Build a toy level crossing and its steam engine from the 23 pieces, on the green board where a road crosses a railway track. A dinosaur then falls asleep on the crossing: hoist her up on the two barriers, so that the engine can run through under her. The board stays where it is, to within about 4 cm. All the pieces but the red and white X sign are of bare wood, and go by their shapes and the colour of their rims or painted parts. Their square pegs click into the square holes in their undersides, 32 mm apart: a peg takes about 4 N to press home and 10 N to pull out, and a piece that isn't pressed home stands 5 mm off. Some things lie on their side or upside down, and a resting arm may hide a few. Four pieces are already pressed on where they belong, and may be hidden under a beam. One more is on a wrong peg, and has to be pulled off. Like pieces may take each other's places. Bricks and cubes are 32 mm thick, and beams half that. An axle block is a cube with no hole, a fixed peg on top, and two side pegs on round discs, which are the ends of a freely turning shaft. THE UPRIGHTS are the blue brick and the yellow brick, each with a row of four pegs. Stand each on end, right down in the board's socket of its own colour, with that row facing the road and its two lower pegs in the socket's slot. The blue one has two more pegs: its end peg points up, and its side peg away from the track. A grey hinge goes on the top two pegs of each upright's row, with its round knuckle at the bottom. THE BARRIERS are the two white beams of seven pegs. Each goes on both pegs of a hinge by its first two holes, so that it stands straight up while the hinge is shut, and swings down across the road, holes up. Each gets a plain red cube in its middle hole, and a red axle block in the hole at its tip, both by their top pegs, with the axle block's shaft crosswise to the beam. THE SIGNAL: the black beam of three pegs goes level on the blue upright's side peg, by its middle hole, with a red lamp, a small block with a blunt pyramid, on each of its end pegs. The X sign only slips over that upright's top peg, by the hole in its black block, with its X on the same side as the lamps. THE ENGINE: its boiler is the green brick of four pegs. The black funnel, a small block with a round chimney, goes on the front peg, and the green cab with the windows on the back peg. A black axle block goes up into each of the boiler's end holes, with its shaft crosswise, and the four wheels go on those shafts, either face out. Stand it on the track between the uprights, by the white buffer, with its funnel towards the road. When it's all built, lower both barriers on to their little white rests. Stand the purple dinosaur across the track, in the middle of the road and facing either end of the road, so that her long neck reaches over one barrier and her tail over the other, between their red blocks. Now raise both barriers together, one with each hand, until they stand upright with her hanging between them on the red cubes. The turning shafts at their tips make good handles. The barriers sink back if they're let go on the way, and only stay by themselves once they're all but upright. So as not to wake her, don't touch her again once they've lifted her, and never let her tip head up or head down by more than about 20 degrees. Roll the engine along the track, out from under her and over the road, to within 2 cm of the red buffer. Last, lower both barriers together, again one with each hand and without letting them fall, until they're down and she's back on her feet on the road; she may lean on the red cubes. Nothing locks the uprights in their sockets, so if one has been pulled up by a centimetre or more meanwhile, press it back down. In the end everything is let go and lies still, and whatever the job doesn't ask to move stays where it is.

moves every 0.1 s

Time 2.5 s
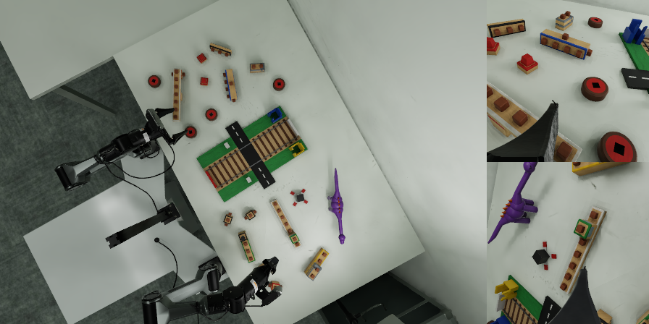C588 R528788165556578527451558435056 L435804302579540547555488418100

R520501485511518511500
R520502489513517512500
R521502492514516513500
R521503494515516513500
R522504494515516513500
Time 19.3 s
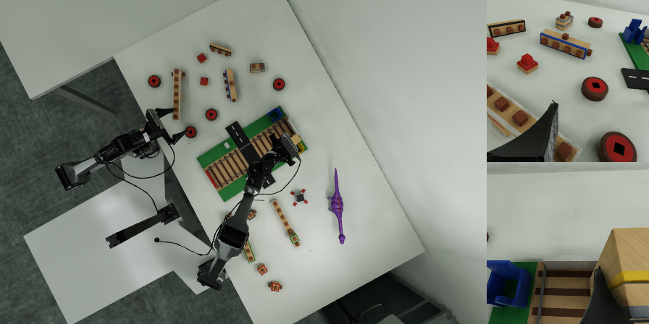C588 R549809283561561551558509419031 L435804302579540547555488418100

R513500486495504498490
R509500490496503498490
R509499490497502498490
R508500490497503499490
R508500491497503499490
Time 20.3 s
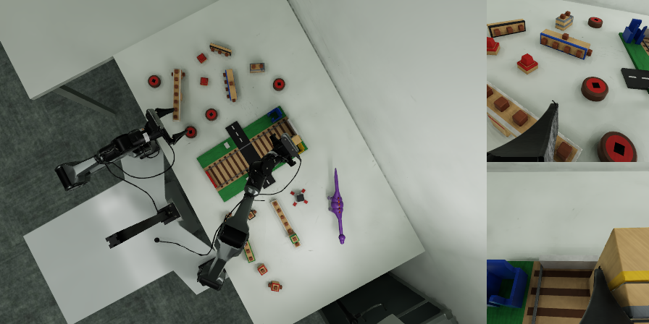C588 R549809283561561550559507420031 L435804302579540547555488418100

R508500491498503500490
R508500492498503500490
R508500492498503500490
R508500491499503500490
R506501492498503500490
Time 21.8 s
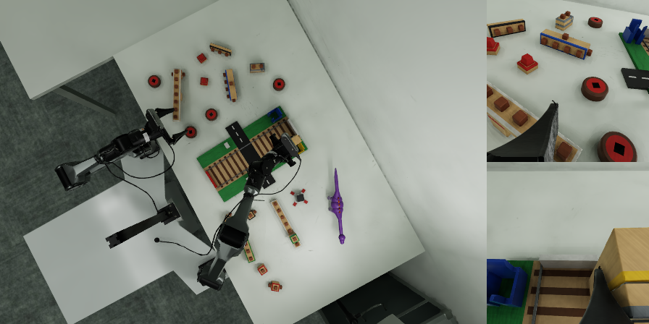C588 R549809283561562549559506419031 L435804302579540547555488418100

R506505492498503500490
R506505492497503500490
R506505492497503500490
R506505492497502500490
R506506492497502500490
R506506492497502500490
R506506492498503500490
R506506492498503500490
R506506492498503500490
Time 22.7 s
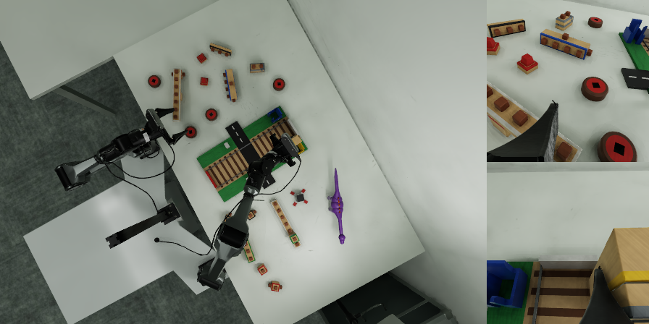C588 R549809283562562549558507419031 L435804302579540547555488418100

R506505493497502500490
R506506493497502500490
R503501498499500500490
R501497502502500500490
R499494506503499500490
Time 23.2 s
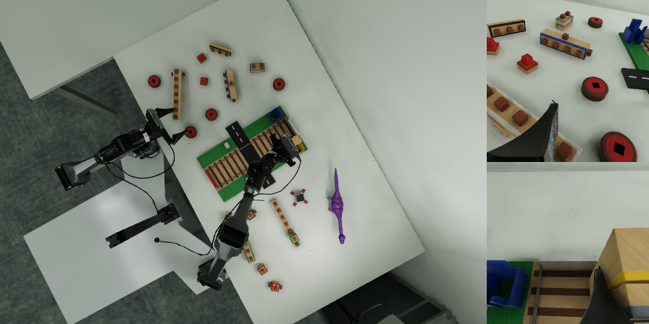C588 R549809283562562549558506419031 L435804302579540547555488418100

R497491509505498500490
R497489510505498500490
R496487511506498500490
R499481508505499500490
R501476505504499500490
R502471503503499499490
R503468501502499498490
R505466500502500498490
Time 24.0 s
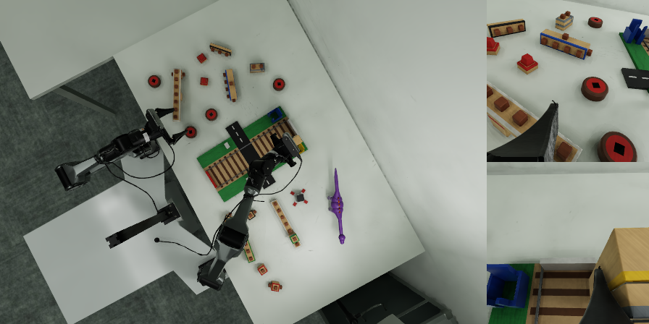C588 R549805282561563548557507418031 L435804302579540547555488418100

R507465498501500498490
R508464497
R509464496500499497490
R506465497501499497490
R501466498502498497490
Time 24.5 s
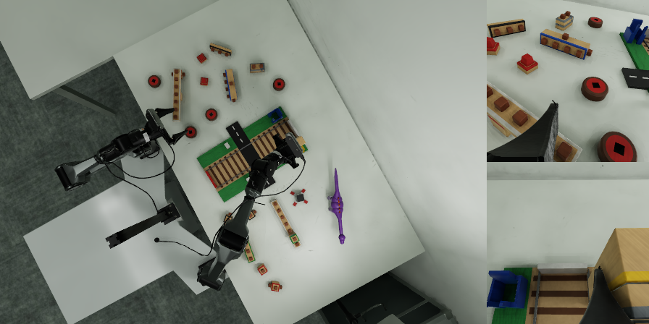C588 R551798280561565544555505417031 L435804302579540547555488418100

R501470499503498496490
R502475500503498496490
R503481502502498496490
R498485510505497497490
R486487524508493498490
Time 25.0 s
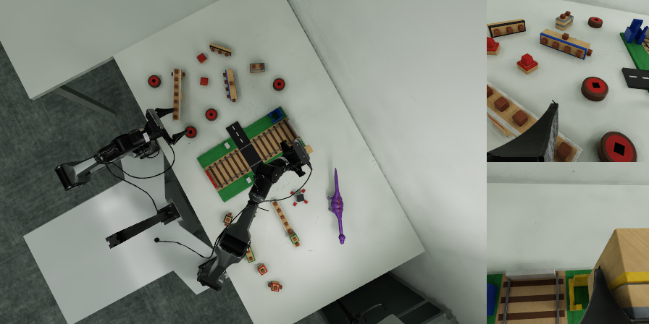C588 R557794271566567536550497413031 L435804302579540547555488418100

R481486530510492498490
R482487528510492499490
R487488523509494499490
R494491514507496499490
R498494507504499500490
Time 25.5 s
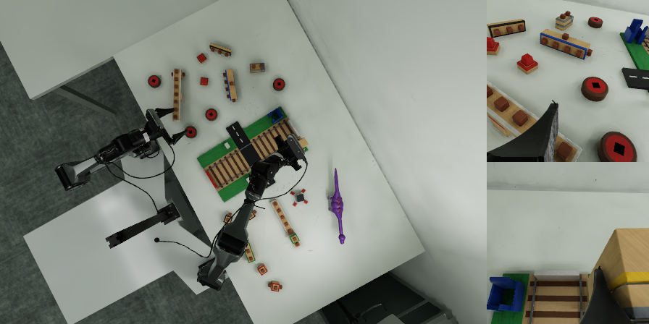C588 R552791278564563545556503417031 L435804302579540547555488418100

R500497502
hold
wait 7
R504509492496501501490
R508517484493503503490
R507519486493502503490
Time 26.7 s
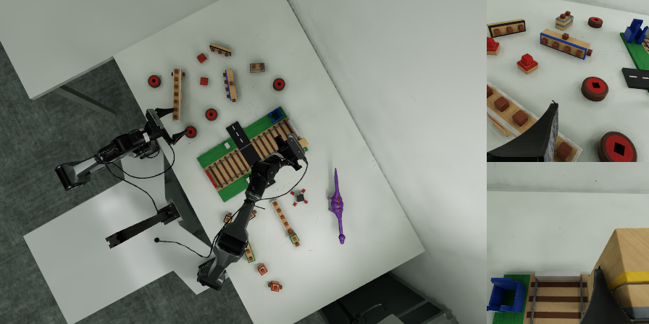C588 R553792278563564544555502417031 L435804302579540547555488418100

R507518488495502503490
R504516493497501502490
R502517496
R501517498
R501516499
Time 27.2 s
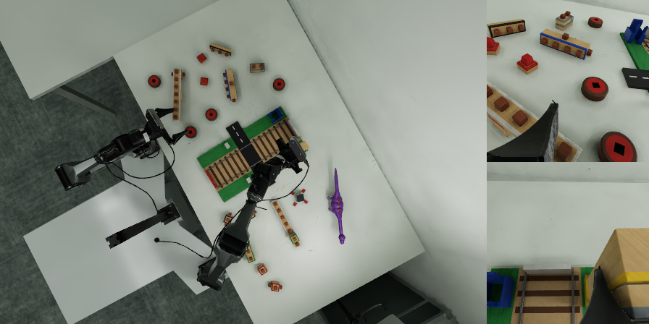C588 R554796275563566541554501416031 L435804302579540547555488418100

R501516501
R501519501
R500523501
R498526502
R498529502497499500490
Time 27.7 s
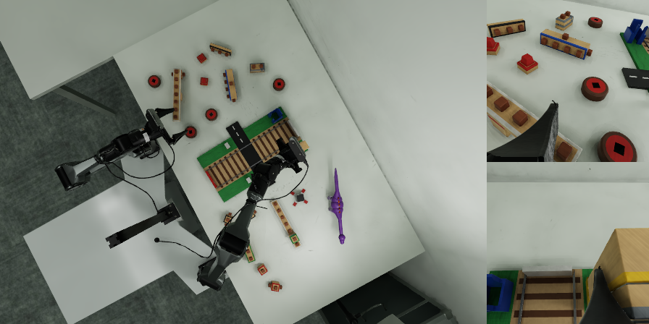C588 R554798276564565542554502416031 L435804302579540547555488418100

R499530501497499501490
R499533501497499501490
R499536501497499502490
R499539500496499502490
R499542500496499503490
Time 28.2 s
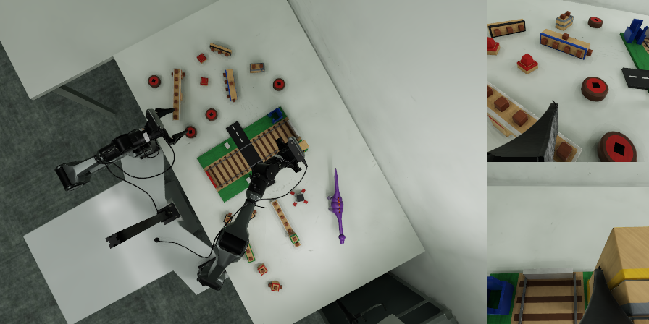C588 R554798276565562543554502416031 L435804302579540547555488418100

R499543500496499503490
R499545499495499504490
R499548499495499504490
R499550499495499504490
R499550499495499505490
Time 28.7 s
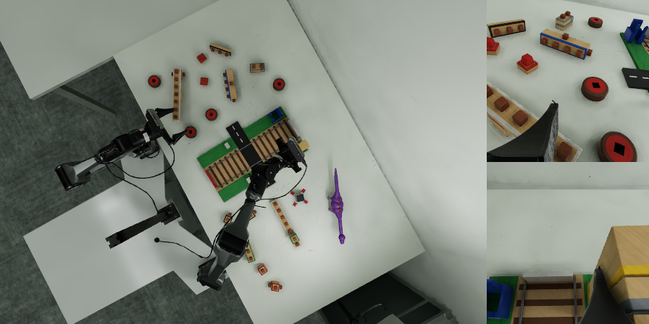C588 R554798276566561544554502416031 L435804302579540547555488418100

R498549499494499505490
R498549498494499505490
R497549498494499505490
R497549498494499506490
R497549498493499506490
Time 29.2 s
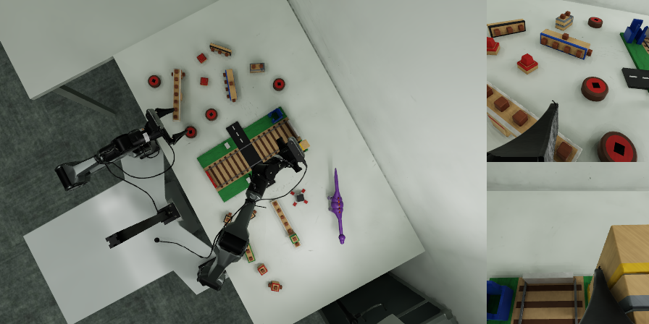C588 R555798277567560544554502416031 L435804302579540547555488418100

R497549498493499506490
R497549498493499506490
R497549498493499506490
R497548498493499506490
R497548498494499505490
R497549497494499505490
R497549498493499506490
R500500500500500500490
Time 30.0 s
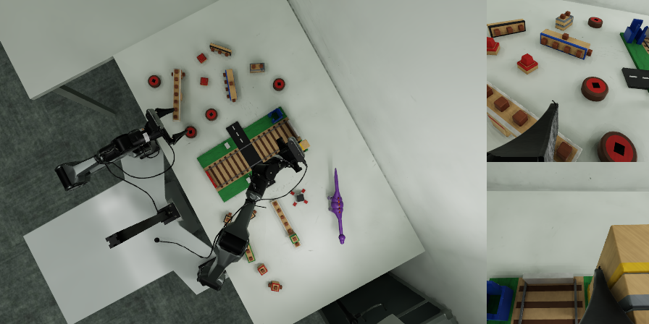C588 R555798277567560544554502416031 L435804302579540547555488418100

hold
R500506500
R500506500
R500504499498500501490
R500502498497500502490
R500502497495500504490
R500502496494501504490
R498501496493500505490
R497503497493500504490
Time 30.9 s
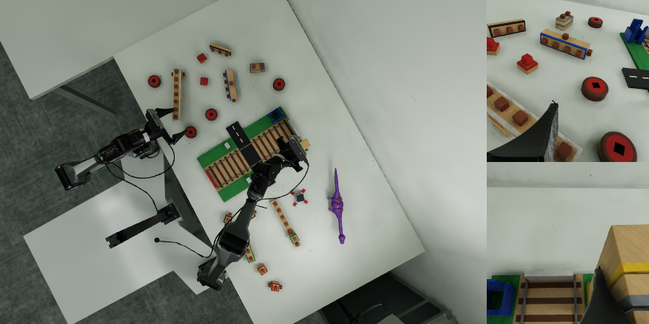C588 R554796277564564542554502416031 L435804302579540547555488418100

R495500497494500503490
R494496497496500502490
R495498498497500501490
R496500499
R497499500
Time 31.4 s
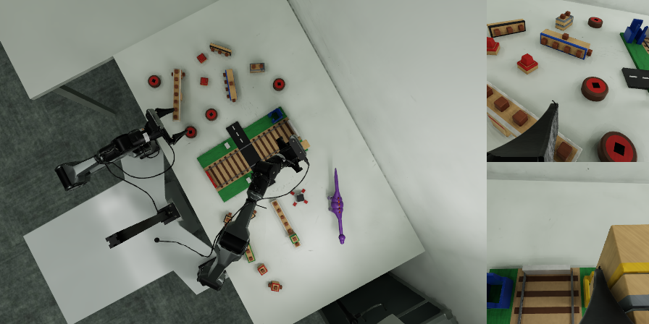C588 R554795276563567539554499416031 L435804302579540547555488418100

R498499500
hold
hold
R499497501501500499490
R499494501502500498490
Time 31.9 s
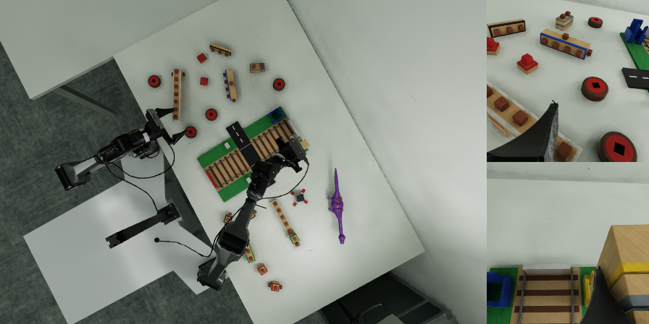C588 R553794276563567539554499416031 L435804302579540547555488418100

R500495501503500497490
R501498500502500497490
R501502501502499496490
R501503501502499496490
R501503502503499496490
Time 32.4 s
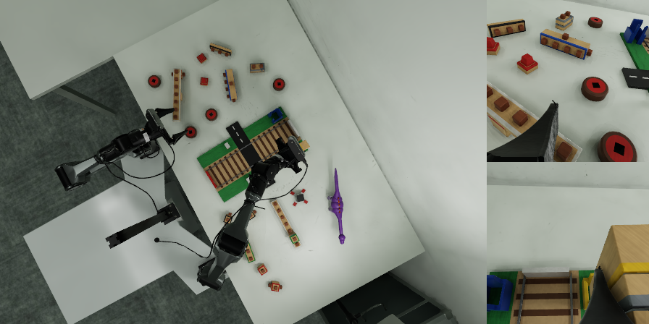C588 R553794275566564540553499415031 L435804302579540547555488418100

R501502502503499496490
R500501502503499496490
R500501502503499496490
R500502502503499496490
R500502502503499496490
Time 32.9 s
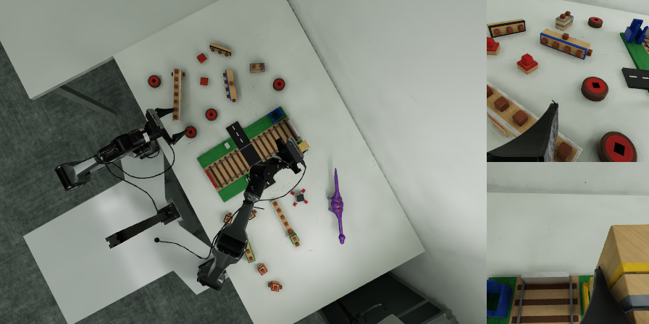C588 R554794275569559542553499415031 L435804302579540547555488418100

R500505501502499497490
R500508502
R499510502
R499512502
R499514502
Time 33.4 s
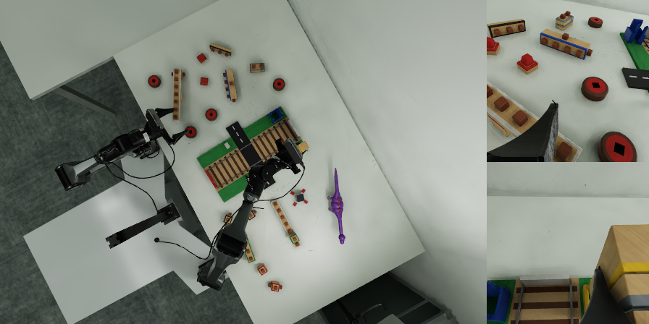C588 R554796275570557543553500415031 L435804302579540547555488418100

R499515502
R501520500
R503524499
R503528498
R502532498
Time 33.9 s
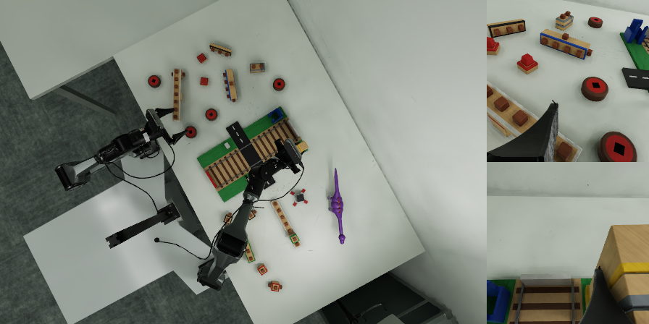C588 R554798275570555545554501416031 L435804302579540547555488418100

R502531498
R502534498497500502490
R502537499496499503490
R502540499496499503490
R502541499496499503490
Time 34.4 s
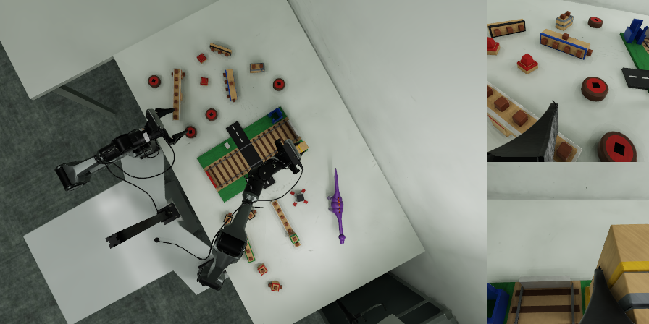C588 R554798275572553545553501415031 L435804302579540547555488418100

R502544499496499504490
R502546499496499504490
R501549498496499505490
R501548498496499505490
R500548498495499506490
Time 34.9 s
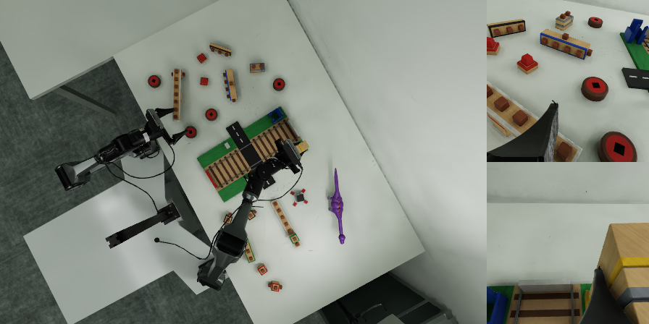C588 R555798276573551546553501415031 L435804302579540547555488418100

R500548498495499506490
R499548497495499506490
R498545498495499506490
R497541498495499506490
R497540498496499506490
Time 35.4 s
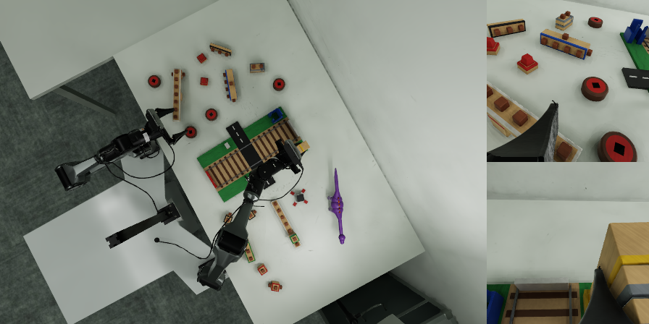C588 R555800276573551546553500415031 L435804302579540547555488418100

R497540498496499506490
R497538498496500506490
R497538498496500506490
R497538498496499506490
R497537498496499506490
R497537498496500506490
R497537498496500506490
R497537498496499505490
R497537498496499505490
R497538498496500506490
R497538498496500506490
R500500500500500500490
hold
R500504500
R500505500
R500499499498500502490
R501493498497500503490
R500488498496500504490
R499484498496500504490
R497479497498500502490
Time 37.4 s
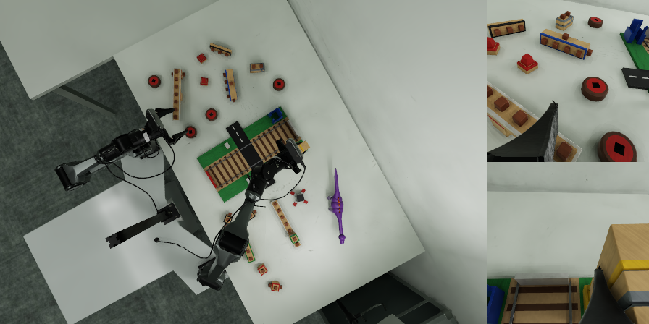C588 R555801276569557544554500416031 L435804302579540547555488418100

R495474496
R496475496
R496476497
R497476497
R498478497
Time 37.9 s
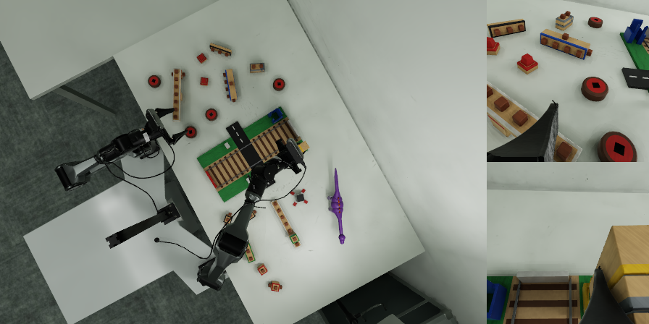C588 R555799275568558544554500416031 L435804302579540547555488418100

R498481498
R498483498
R499485498
R500490499
R501498500
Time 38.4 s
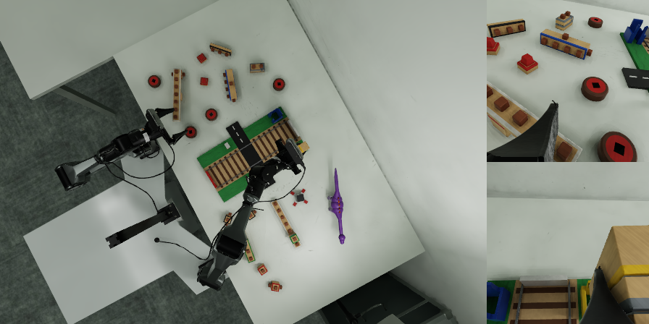C588 R554793274570557543553499415031 L435804302579540547555488418100

R501503500
R501503500
R501503500
R501503500
R501503500
R500503501
R500502501
R500502501
R500502501
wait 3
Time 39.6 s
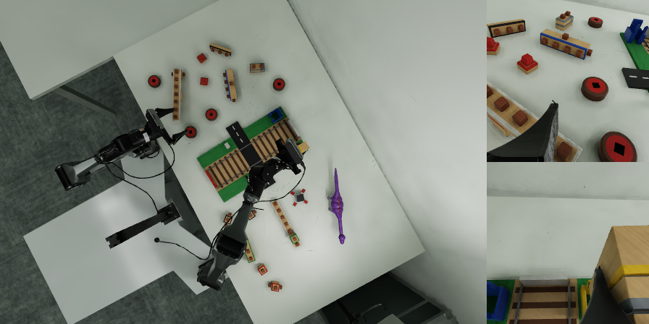C588 R554794275570557543553499415031 L435804302579540547555488418100

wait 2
R502501500500499501490
R503503500
R503506500
R504508499
R503510499
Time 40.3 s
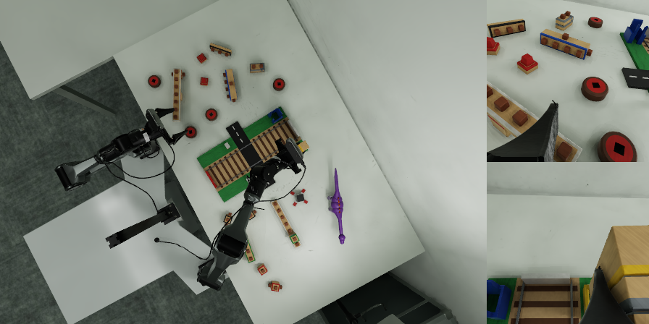C588 R554795275569558544554500416031 L435804302579540547555488418100

R503511498
R502512497
R502512497
R503515497
R503518497
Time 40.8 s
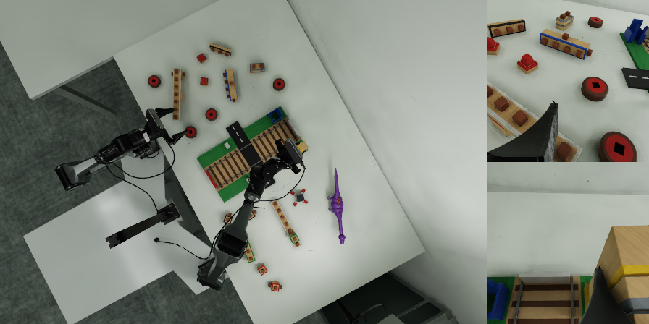C588 R554798275569557545554500416031 L435804302579540547555488418100

R502521498
R502526498
R503529499
R503532499497500502490
R503535498497500503490
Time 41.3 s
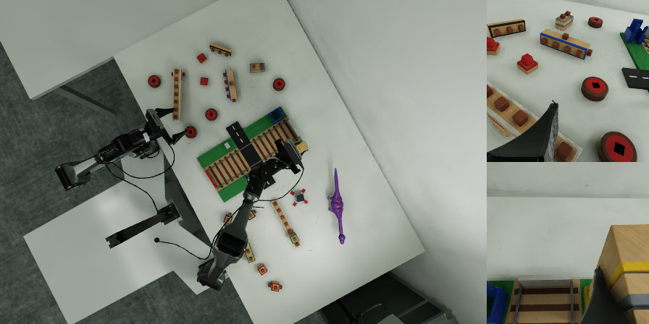C588 R554798275571554545553500415031 L435804302579540547555488418100

R502537498497500504490
R502539498497500504490
R502541498496499504490
R501544498496499504490
R501546498496499505490
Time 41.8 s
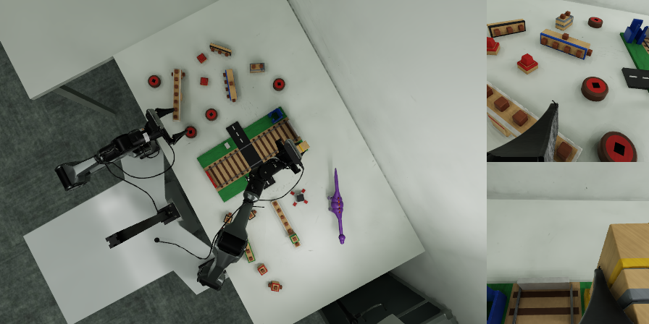C588 R555799276572552546553500415031 L435804302579540547555488418100

R501545498496500505490
R500545497495500506490
R499545497495499506490
R498542497495499506490
R498542497495500506490
R498542497495499506490
R498542497495499506490
R498542497495499506490
R498542497495499506490
R498542497495500506490
R498542497495499506490
R498542497495499506490
R498542497495499506490
R500500500500500500490
hold
R500505500
R500505500
R500501499499500501490
R501497498498500502490
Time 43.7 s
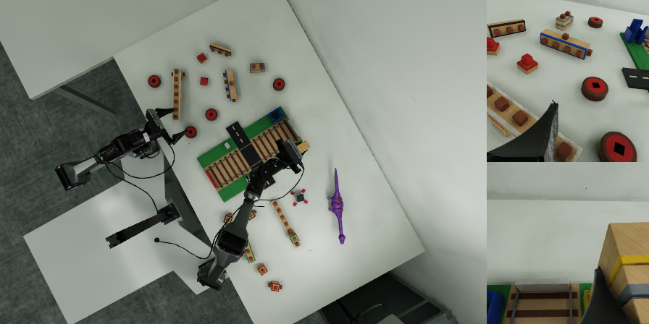C588 R556800276572552546553500415031 L435804302579540547555488418100

R501495497497500503490
R500493497496500504490
R500491495496501504490
R500489494496501503490
R499485492497501502490
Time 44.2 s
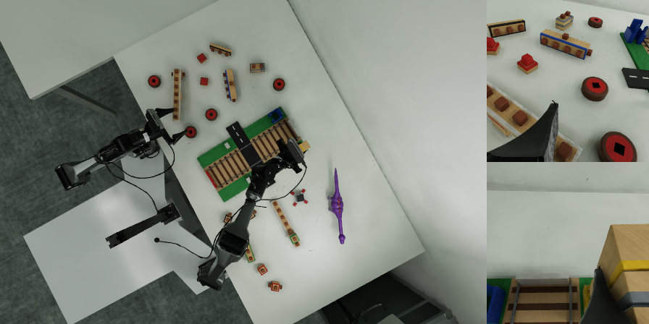C588 R556800276568558544554500416031 L435804302579540547555488418100

R499480490
R500481490
R500481491
R501481491
R501482491
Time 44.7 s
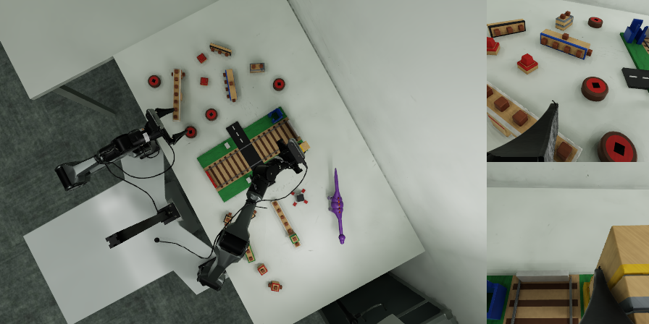C588 R555800275567560544554501416031 L435804302579540547555488418100

R501481492499501497490
R501482491499501497490
R502483492
R501492495
R500504499
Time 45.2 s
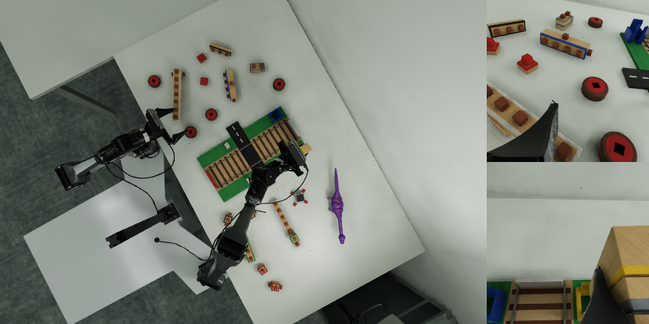C588 R556793273569558543553500415031 L435804302579540547555488418100

R500508500
R500507501
R500506501
R500505501
R500504501
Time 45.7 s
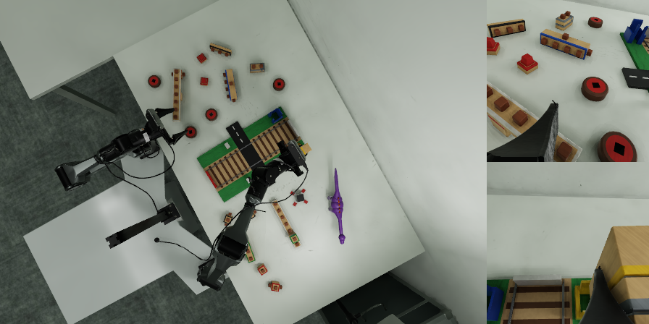C588 R556794273569559542553498415031 L435804302579540547555488418100

hold
hold
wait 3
R497500504
R494501507502499501490
R494503506
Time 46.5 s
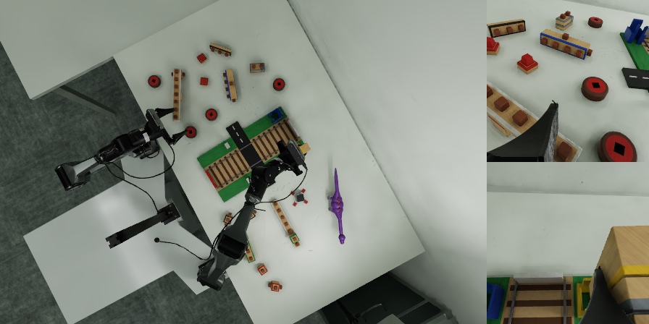C588 R555795273569559542553499415031 L435804302579540547555488418100

R496504505
R498506503
R499508503
R498510503
R498512502
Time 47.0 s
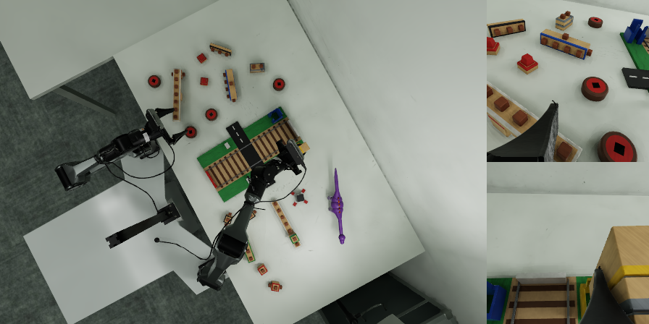C588 R555797274569558543553500415031 L435804302579540547555488418100

R498516503
R497520503
R496522504
R496521504
R497519503
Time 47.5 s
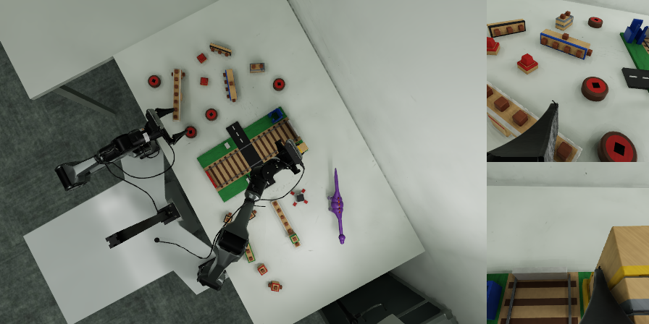C588 R555803275569558543553500415031 L435804302579540547555488418100

R498517502
R498515502
R499515502
R499515502
R499517502
